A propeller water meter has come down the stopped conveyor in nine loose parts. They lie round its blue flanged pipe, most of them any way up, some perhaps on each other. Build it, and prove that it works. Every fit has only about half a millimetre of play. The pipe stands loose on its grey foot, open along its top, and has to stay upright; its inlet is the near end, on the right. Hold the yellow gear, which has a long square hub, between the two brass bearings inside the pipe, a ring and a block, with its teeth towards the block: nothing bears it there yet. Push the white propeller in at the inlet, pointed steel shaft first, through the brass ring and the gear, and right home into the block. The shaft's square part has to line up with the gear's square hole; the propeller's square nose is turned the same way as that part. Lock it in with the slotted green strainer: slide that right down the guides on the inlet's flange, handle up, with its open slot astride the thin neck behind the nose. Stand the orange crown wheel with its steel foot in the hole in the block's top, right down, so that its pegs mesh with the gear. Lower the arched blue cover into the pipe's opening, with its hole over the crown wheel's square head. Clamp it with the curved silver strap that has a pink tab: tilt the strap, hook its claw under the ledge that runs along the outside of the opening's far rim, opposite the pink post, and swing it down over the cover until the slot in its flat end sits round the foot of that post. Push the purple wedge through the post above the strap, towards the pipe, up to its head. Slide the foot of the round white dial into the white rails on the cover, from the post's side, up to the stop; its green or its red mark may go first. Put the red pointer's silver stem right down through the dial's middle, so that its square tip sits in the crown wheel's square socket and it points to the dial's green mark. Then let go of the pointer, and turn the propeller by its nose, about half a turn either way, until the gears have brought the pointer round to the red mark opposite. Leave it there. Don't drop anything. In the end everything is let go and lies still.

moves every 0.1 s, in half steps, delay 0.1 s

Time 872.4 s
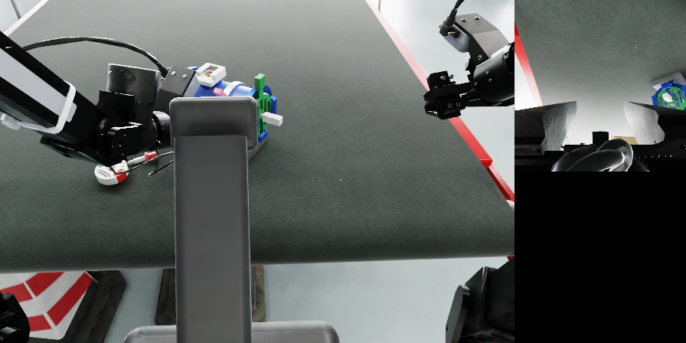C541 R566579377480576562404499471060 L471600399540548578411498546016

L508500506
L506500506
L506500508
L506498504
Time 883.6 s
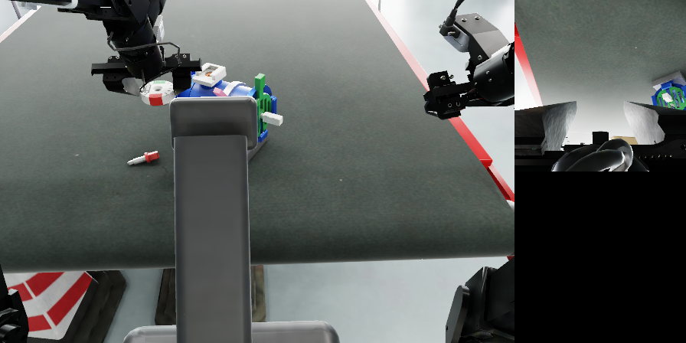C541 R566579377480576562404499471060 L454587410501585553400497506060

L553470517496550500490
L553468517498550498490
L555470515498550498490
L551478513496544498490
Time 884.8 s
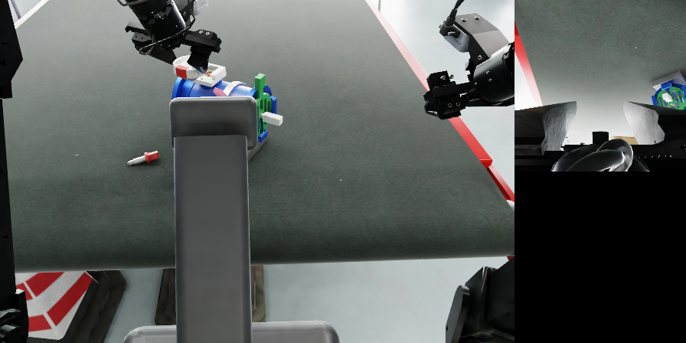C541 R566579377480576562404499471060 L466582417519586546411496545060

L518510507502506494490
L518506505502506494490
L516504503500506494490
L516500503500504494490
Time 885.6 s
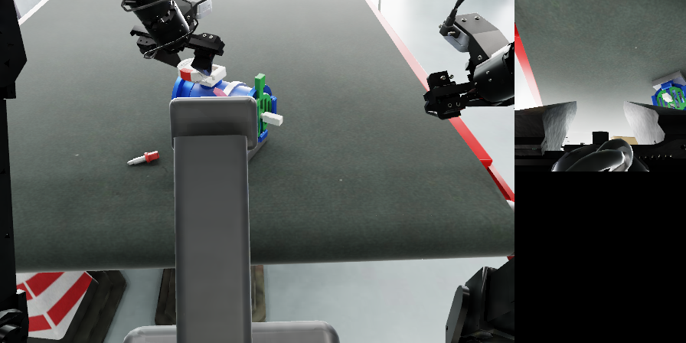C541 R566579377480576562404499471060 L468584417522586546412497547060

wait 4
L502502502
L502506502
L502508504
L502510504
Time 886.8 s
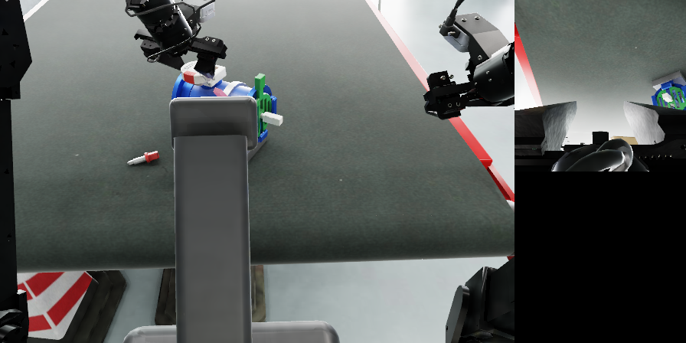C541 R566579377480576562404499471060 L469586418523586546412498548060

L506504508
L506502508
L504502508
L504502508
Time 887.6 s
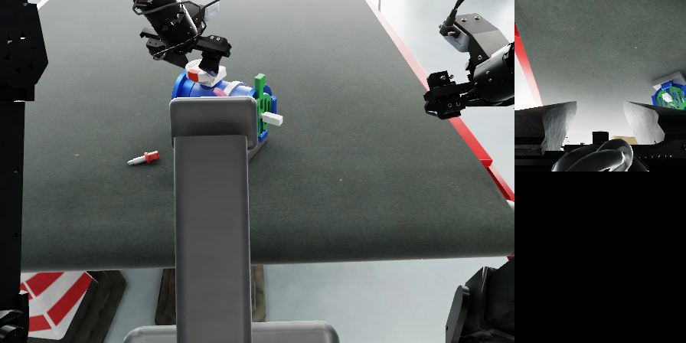C541 R566579377480576562404499471060 L471586422523586547412497548060

L507502510
L507500510
L507500510
L507500510
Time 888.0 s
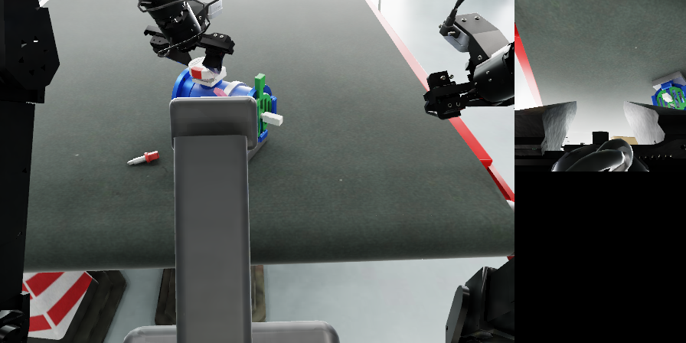C541 R566579377480576562404499471060 L472586424523586546412497548060

L507500510
L507500510
L507500512
L507500512
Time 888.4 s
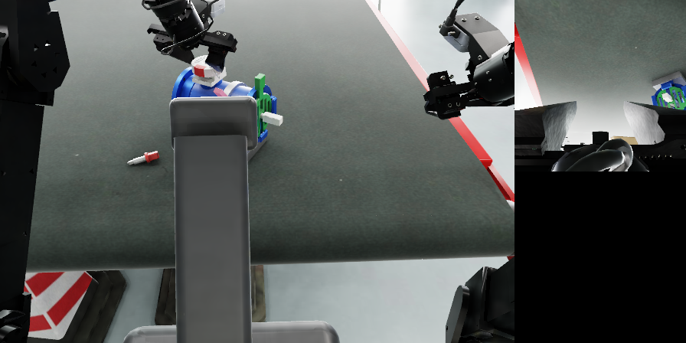C541 R566579377480576562404499471060 L473586426523586546412497548060

L506500508
hold
hold
hold
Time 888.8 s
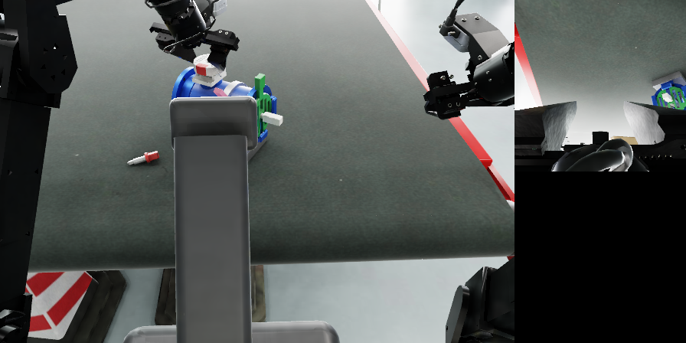C541 R566579377480576562404499471060 L473586427522586546412497548060

L502500500500500500514
L500500500500500500512
L500500500500500500510
L496502498
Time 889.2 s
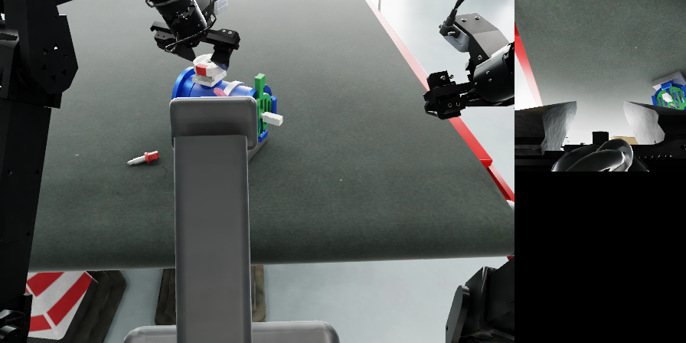C541 R566579377480576562404499471060 L474585427523585547412497548070

L493490490
L489476481
L474464470498506502500
L462460466498510502500
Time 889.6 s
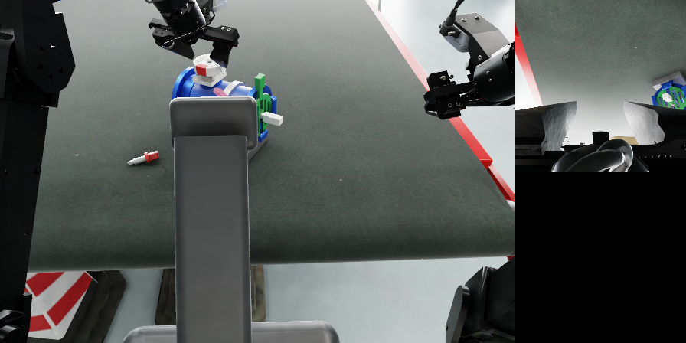C541 R566579377480576562404499471060 L473581425524585546413498549071

L446486465494522504500
L438512466492532506500
L436536466492538506500
L436540466494540506500
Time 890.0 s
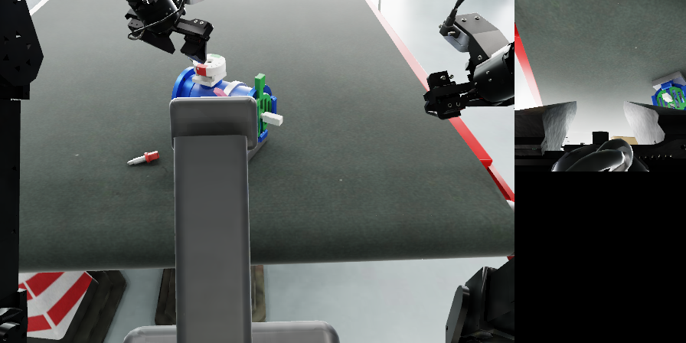C541 R566579377480576562404499471060 L461581420529587540421498562071

L461524476496530502500
L463528478496528502500
L457538473494532502500
L459536474494528504500
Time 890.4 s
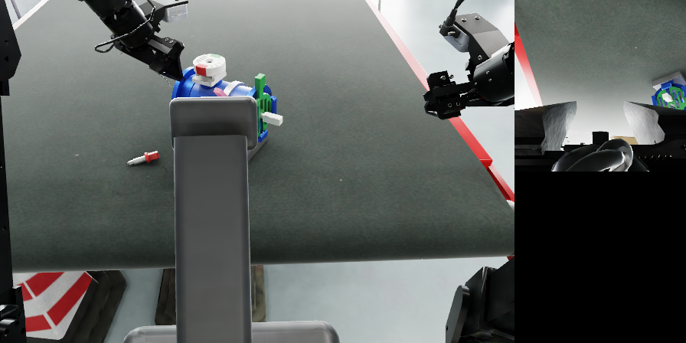C541 R566579377480576562404499471060 L454586417535588532434498575071

L457542475494528504461
L460552472494532502461
L462552472492530502474
L459554474492528502492
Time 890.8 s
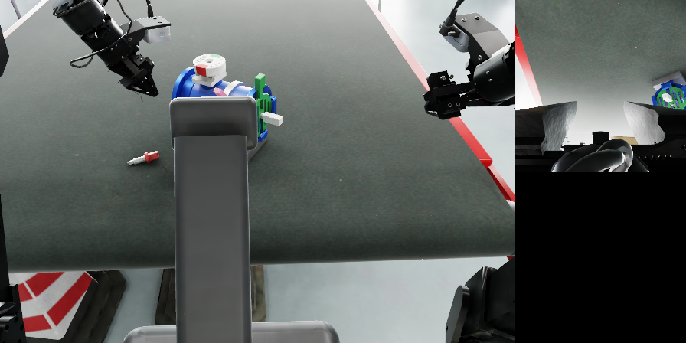C541 R566579377480576562404499471060 L444595414537590524449498586032

L462556472494530500500
L460558470492530500500
L460560472492528502500
L466556472494526500500
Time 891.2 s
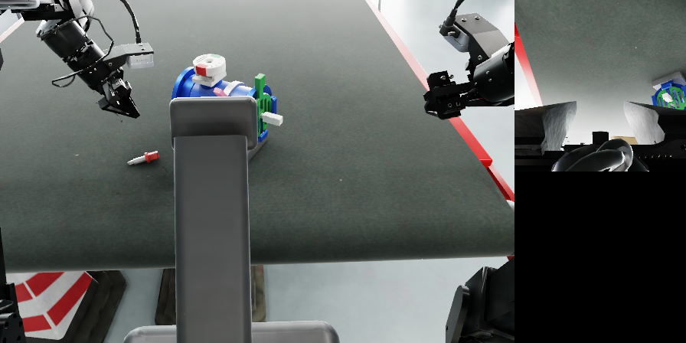C541 R566579377480576562404499471060 L436605411539591516463500593032

L473550474494524500500
L481538479494518498500
L493534482494512498500
L501530484494508498500
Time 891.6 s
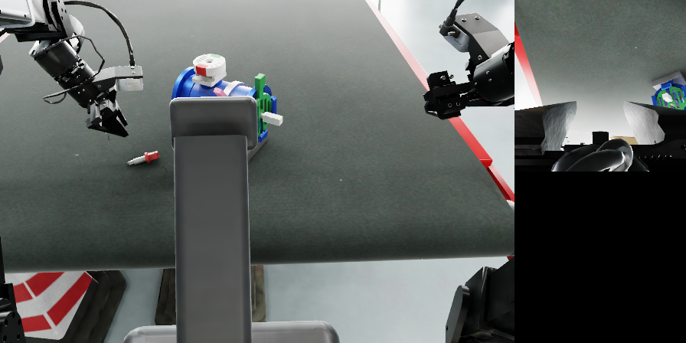C541 R566579377480576562404499471060 L433612409540591512472500596032

L505530486494506498500
L505526488496504498500
L505522488496504498500
L505520488494504498500
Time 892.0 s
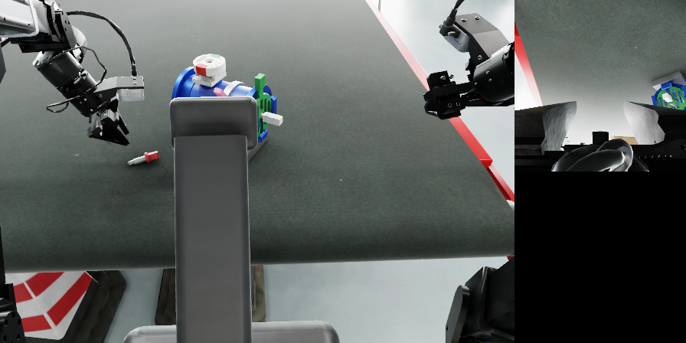C541 R566579377480576562404499471060 L433616409540591511474500597032

L505520486494504498500
L505520486494504498500
L505516488
L505512486
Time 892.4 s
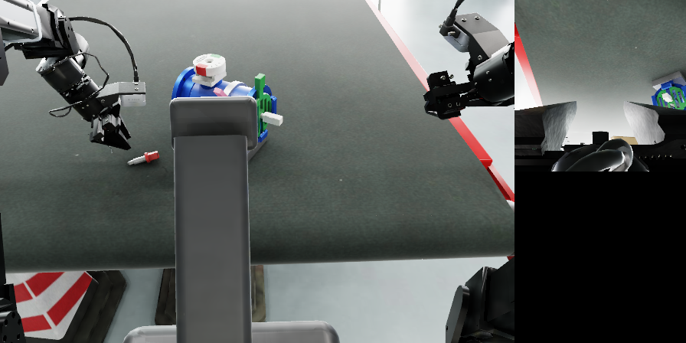C541 R566579377480576562404499471060 L433619409540591510475500597032

L505508486
L503506486
L503506486
L503506486
L503506486494500498500
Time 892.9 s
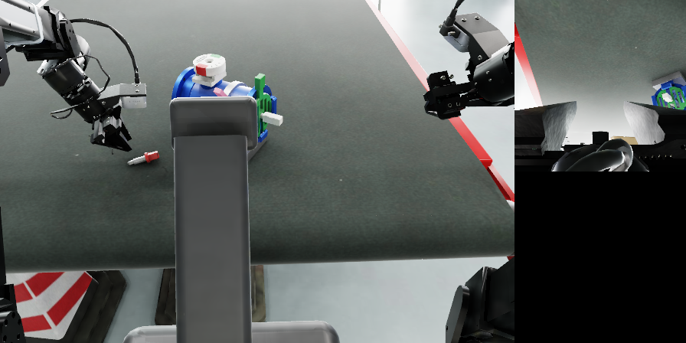C541 R566579377480576562404499471060 L433619409540591510476500597032

L503502488
L502500492
L502500496
hold
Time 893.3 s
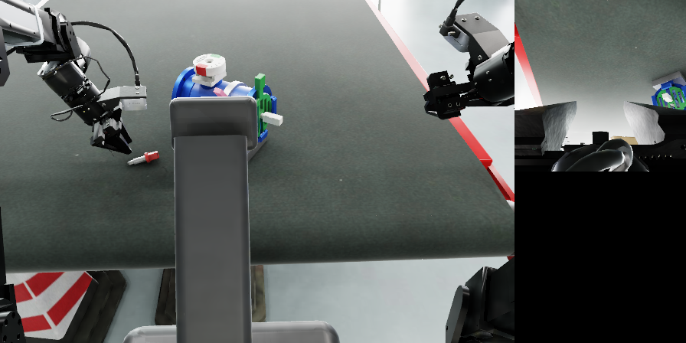C541 R566579377480576562404499471060 L434620407541591508476503597032

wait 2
L506514500
L512528501
L514532503
L514526505
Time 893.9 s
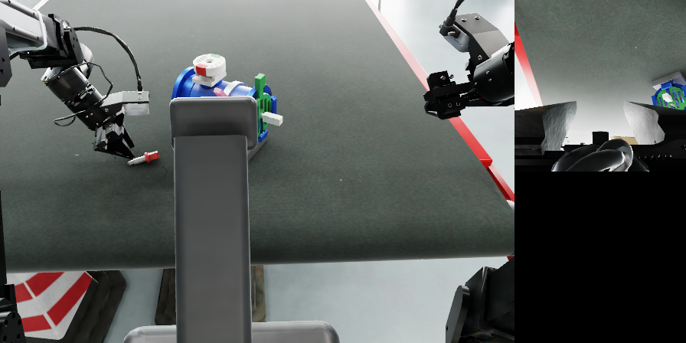C541 R566579377480576562404499471060 L435624407541591507476504597032

L510518507
L508516506
L508514506
L506512504
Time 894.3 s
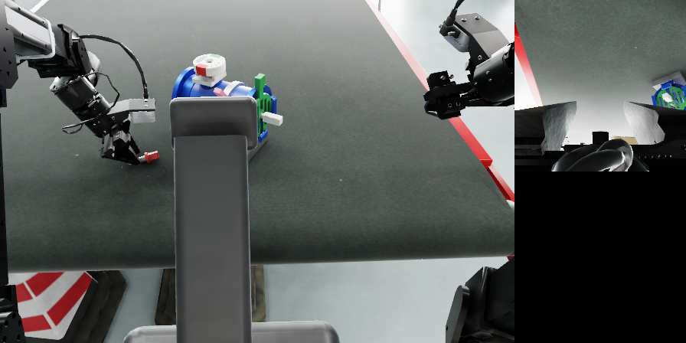C541 R566579377480576562404499471060 L437627407541591507476503597032

L504506504502502500469
L502502504502500500469
L502500504502500500482
L502500504502500500491
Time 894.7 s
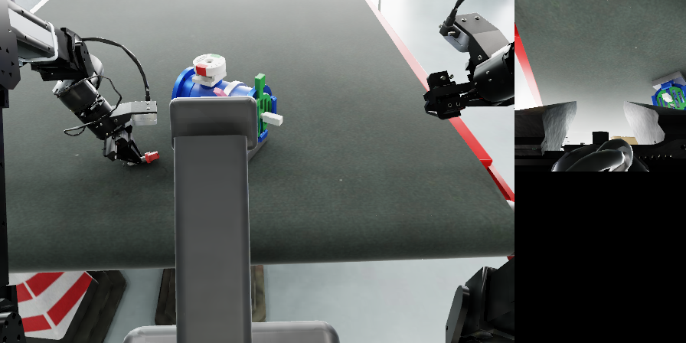C541 R566579377480576562404499471060 L437628407541591507476503597010

L502500502502500500491
L502500502500500500491
L500484502
L498466500
L492444498
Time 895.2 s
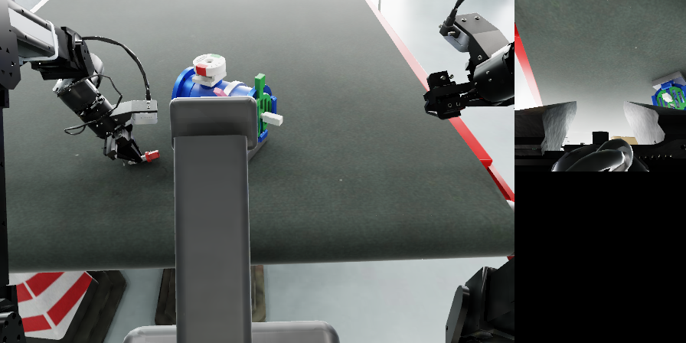C541 R566579377480576562404499471060 L437625407541591507476504597010

L486428497
L488448497
L494478496
L498496496
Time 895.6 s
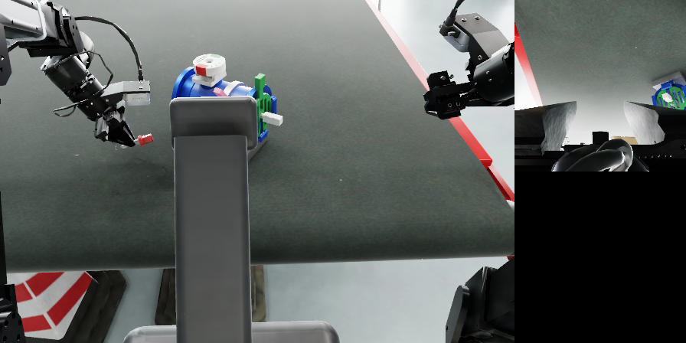C541 R566579377480576562404499471060 L436617407541591507476503597010

L498496498
hold
hold
hold
hold
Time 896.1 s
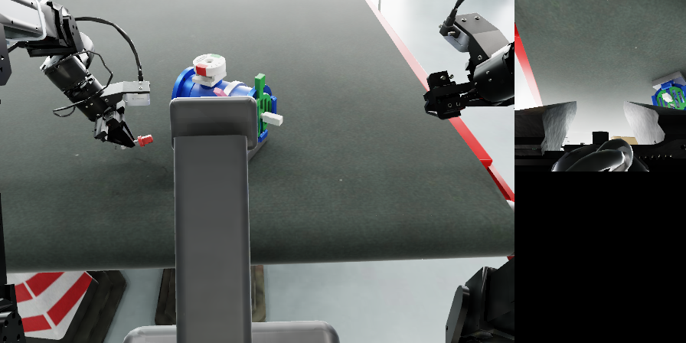C541 R566579377480576562404499471060 L436617407541591507476504597010

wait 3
R478500501506492506500 L519488491505504490491
R458500504511482513500 L537476482509506483491
R438500504515474517469 L557466477512508473491
R428498506519470519469 L566462476514510469491
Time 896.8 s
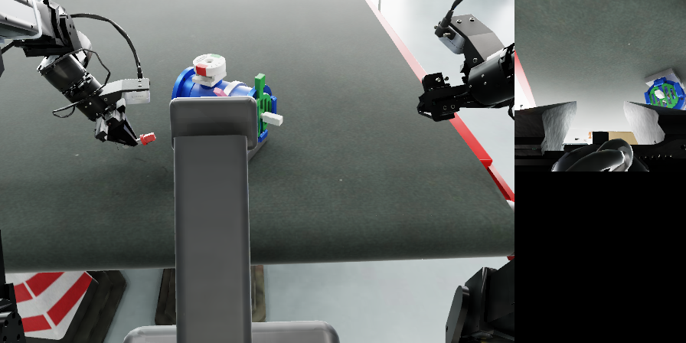C541 R560579378471571564407494464048 L441613404550586509479502598010

R452498505513480513481 L545476485509506477491
R452496505513478513500 L545476485511506477491
R442498505517474515500 L553470479512508473491
R452498503513478513500 L545474485509506479491
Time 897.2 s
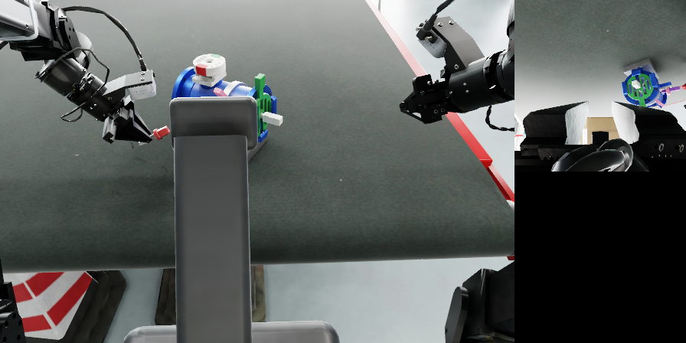C541 R549579378453561564415489448029 L451607399565575512483499599010

R452496503513478513500 L547472483511506477491
R442498505517474515500 L553470477512508473491
R452500501511480513500 L543474483509506479491
R452496503513478513500 L545472483509506477491
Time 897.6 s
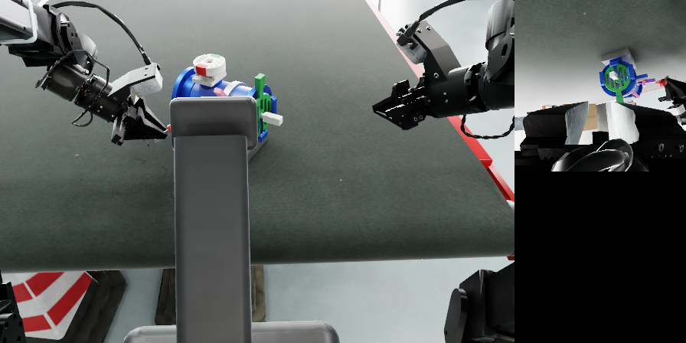C541 R541579379441552562423488437029 L459602396575565513487495599010

R442498505515476517500 L551468477512506473491
R454500501511480515500 L545472483509506479491
R452496501513480515500 L547470485509506477491
R442498503515474517500 L551466477510506473491
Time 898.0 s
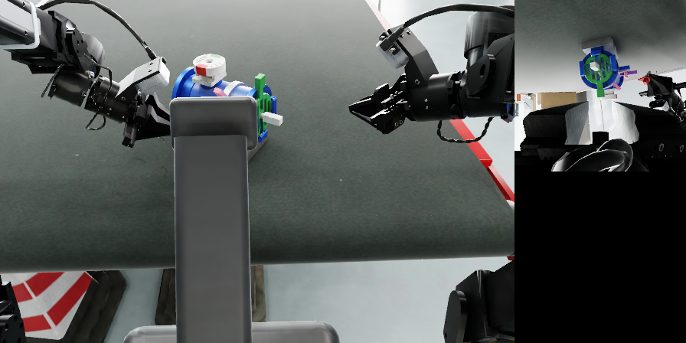C541 R530579380428540556435487425029 L468596391585551514490490599010

R454500501511480513500 L543472483507506478491
R454496501513480515500 L545468485509506477491
R442498503515474517500 L551468477512506473491
R454500499511480513500 L541472482509504479491
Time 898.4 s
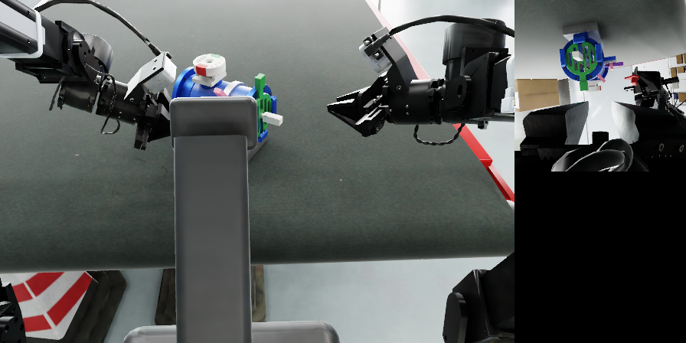C541 R522579380418530549446488417029 L476591387591539513492486599010

R454496499513480513500 L537472488509504479491
R442498501515474517500 L539472484509504479491
R428500500517468521500 L531478488507504484491
R430496500519470521500 L514486499504502492491
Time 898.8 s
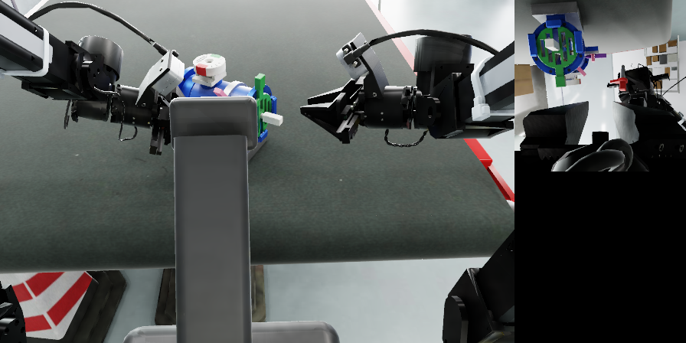C541 R509579381408516535463492407029 L483586384596526512493481598010

R456494499513480515500
R464494498511484511500
R462498500509484511500
R462500500509482511500
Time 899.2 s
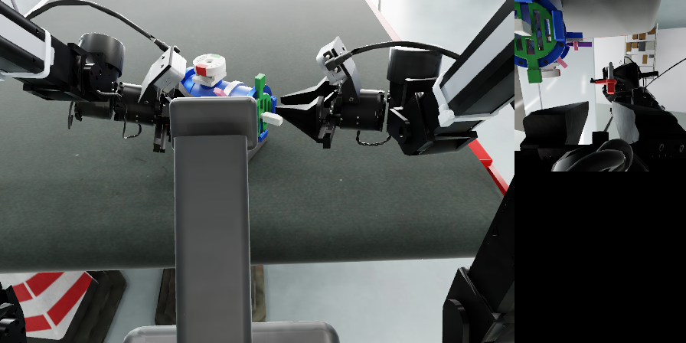C541 R502579381404507526473497404029 L483585384596526512493481598010

R472498498508486508500
R478498499506490508500
R480502499504492506500
R482502499504492506500
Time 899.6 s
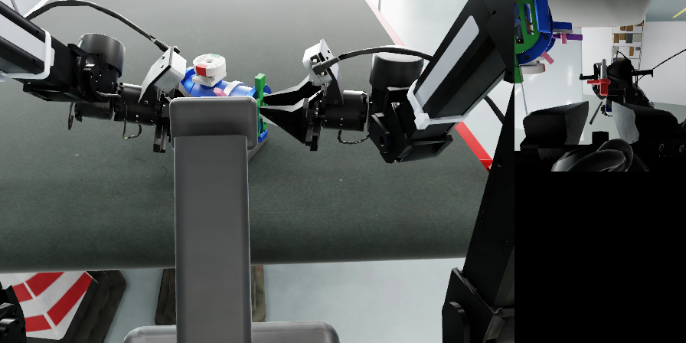C541 R497578381402500518482501402029 L483585384596526512493481598010

R484502499502494504500
R484504499502494504500
R484504501502494504500
R488506499500494504500
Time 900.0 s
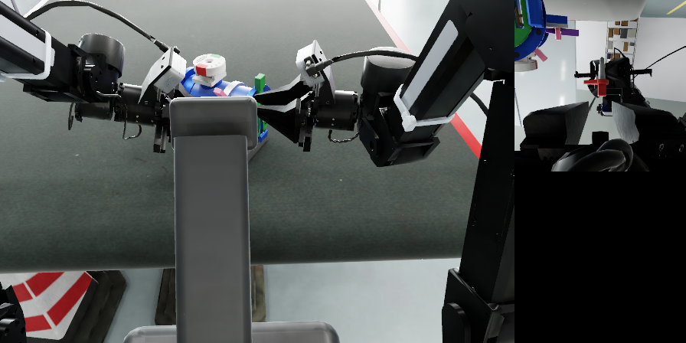C541 R494578381401497514485503401029 L483585384596526512493481598010

R494504500
R498506498
R498506500
R498508500
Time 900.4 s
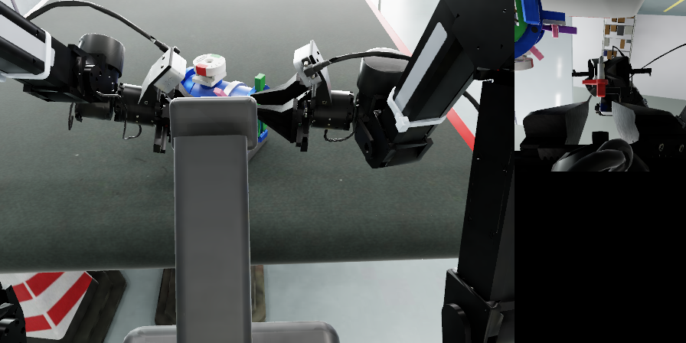C541 R494578381401496513487504401029 L483585384596526512493481598010

R498508500
R500506500
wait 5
R484500503500502498500
R472498504
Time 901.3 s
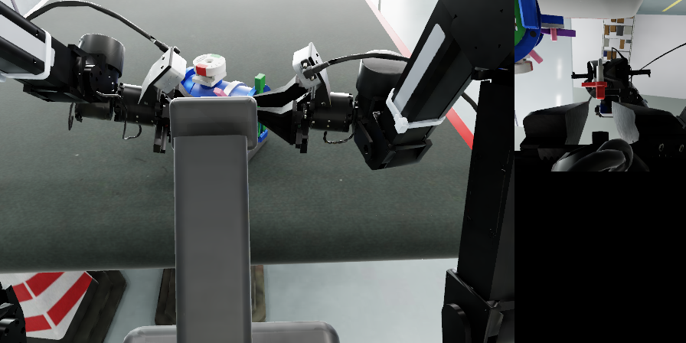C541 R493579381401497513487502401029 L483585384596526512493481598010

R472496506
R480492507
R483494509
R484494507
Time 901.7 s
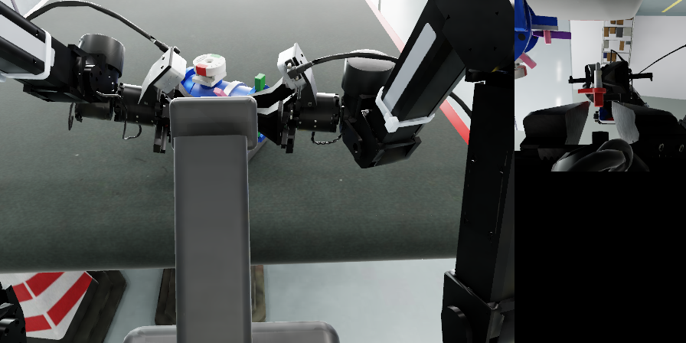C541 R488579381401497513487502401029 L483585384596526512493481598010

R490496505
R490498505
R488498507
R490498507
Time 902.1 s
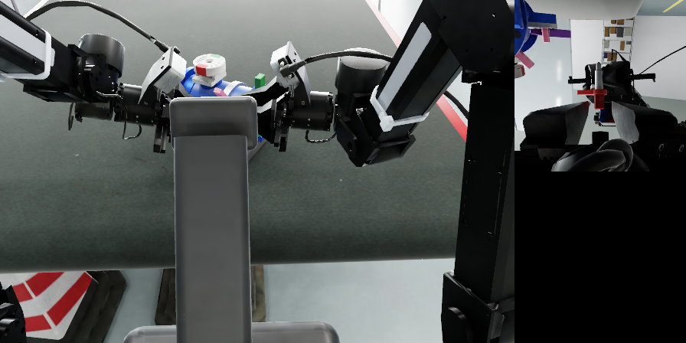C541 R485579382401498513487502401029 L483585384596526512493481598010

R490498505
R490496505
R494496506504502498471
R498498504504502498471
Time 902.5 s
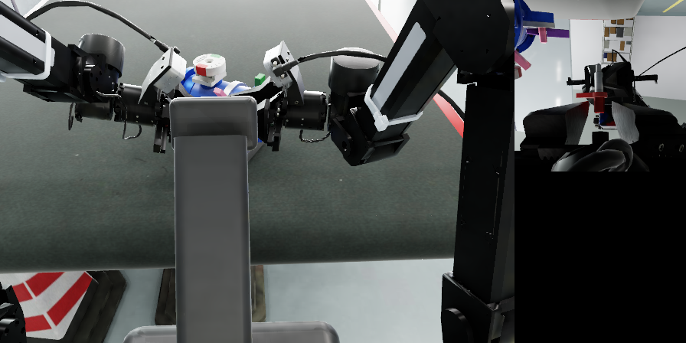C541 R484579382401498513487502401015 L483585384596526512493481598010

R500496504502502500486
R500496502502500500488
R500496500502500500488
R500496500502500500488
R500496502
R500496500
hold
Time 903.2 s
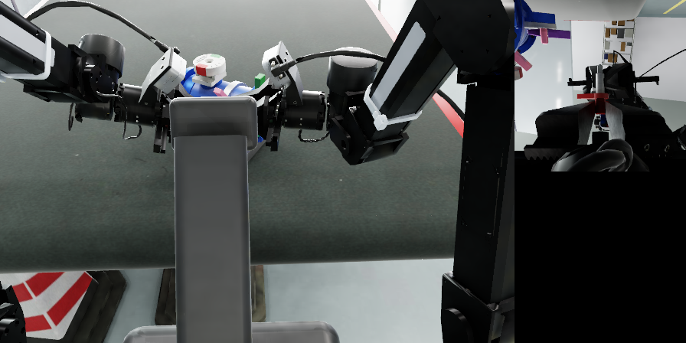C541 R484579383401498513487502401013 L483586384596526512493482598010

hold
hold
L500500500500500500514
L500500500500500500512
L500500500500500500509
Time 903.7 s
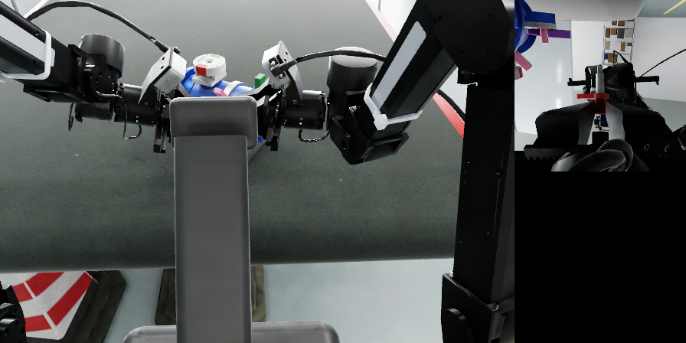C541 R484579383401498513487503401013 L483585384596526512493482598021

hold
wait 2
L482496497
L466492496
L446486493496494502500
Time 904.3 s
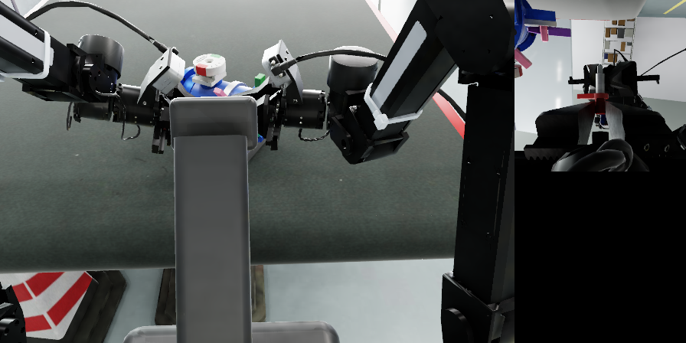C541 R484578383401498513487503401013 L480585384596526512492482598021

L436484490496490504500
R495490524496506492490 L437488488492482506500
R489480547495512486490 L441492488488474507500
R486476565491516479490 L446498491485470509539
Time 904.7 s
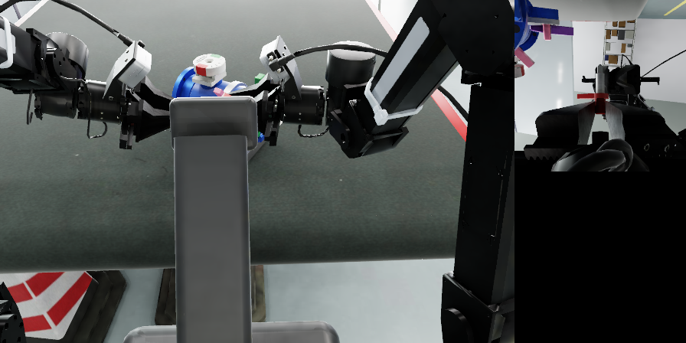C541 R483575387401501516484503401013 L468582382593529522482486597021

R484482567487518475490 L448500495485468509539
R489492549487514479490 L462502498490476507526
R491492550487516479490 L462500498490476507507
R487486557487516477490 L456502497487472509500
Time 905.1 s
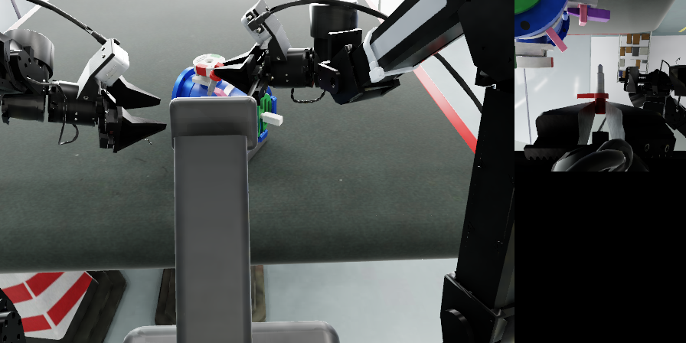C541 R480570400405517527473500404013 L459582381586536536465492593059

R489486553491516481490 L460500498488476507500
R491492554489514479490 L460502498488476507500
R488492561485516477490 L456502493485472509500
R491490552489514479490 L460502494488474507500
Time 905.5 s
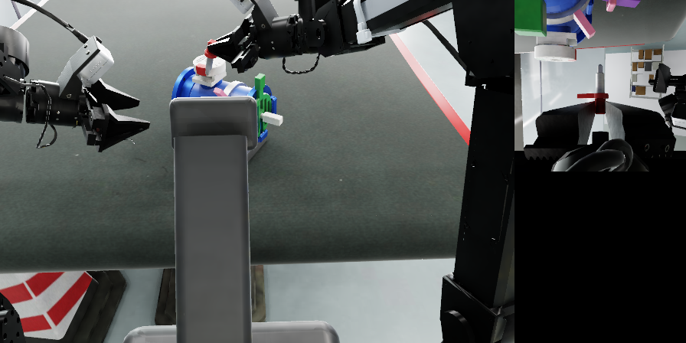C541 R477564411411529535463499407013 L451581381578543546451495587059

R491494550487514479490 L458502496488474507500
R488492559485516477490 L452502493485472509500
R491494548489514481490 L460500494488476507500
R494508540489512481490 L456502493488474507500
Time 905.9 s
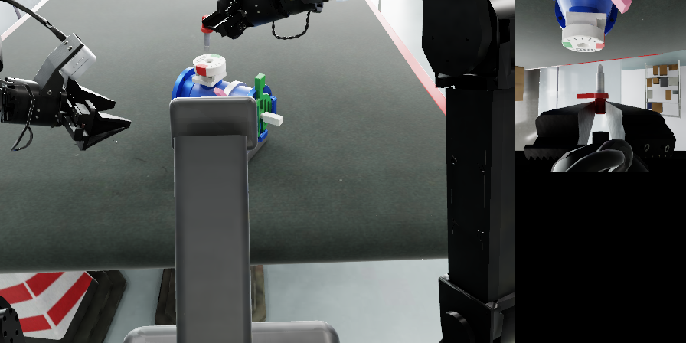C541 R475560421418541541455499411013 L444581380568549554438499579059

R491516544489512481490 L446502493485468509500
R496534530493508488490 L438500490483462511500
R499548510494504494490 L438500490483462511500
R498536502 L438500490483462511500
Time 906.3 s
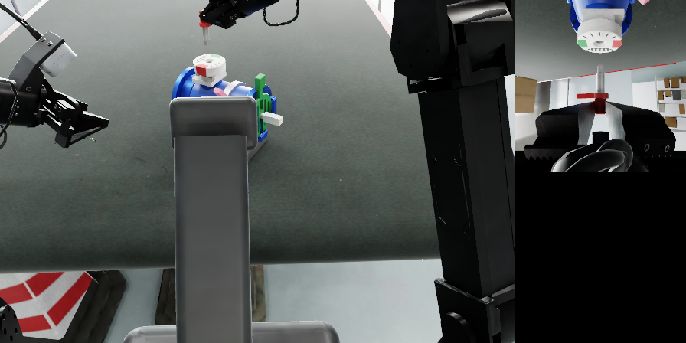C541 R474564425423548542451498413013 L434581378554558561425501566059

R498516504 L436498490483462511500
R498504504 L436494490483462511500
R498506502 L438494490485462511500
R498506502 L458498494490474507500
